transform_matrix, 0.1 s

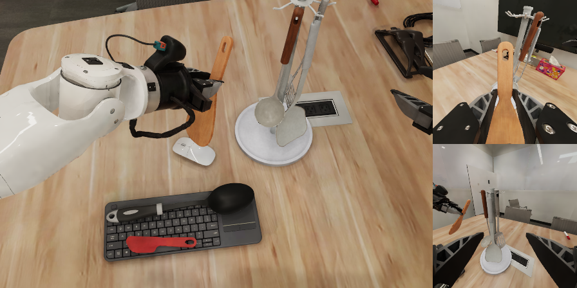R 461 -369 345, 84 51 -17, 52 -85 0, 82. L 553 -39 306, 46 -74 -48, -80 -58 13, 26. Camera 95 16 800, 54 -8 -84, -14 -99 0
right matrix: 0.148 0.519 0.842 0.461 0.093 -0.855 0.511 -0.369 0.985 0.003 -0.174 0.345; gripper: 0.082
left matrix: 0.376 -0.803 0.463 0.553 -0.327 -0.583 -0.744 -0.039 0.867 0.128 -0.481 0.306; gripper: 0.026

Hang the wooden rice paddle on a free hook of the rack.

right matrix: 0.148 0.519 0.842 0.461 0.094 -0.855 0.511 -0.369 0.985 0.003 -0.175 0.345
left matrix: 0.247 -0.873 0.420 0.568 -0.308 -0.482 -0.821 -0.065 0.919 0.073 -0.388 0.337; gripper: 0.000
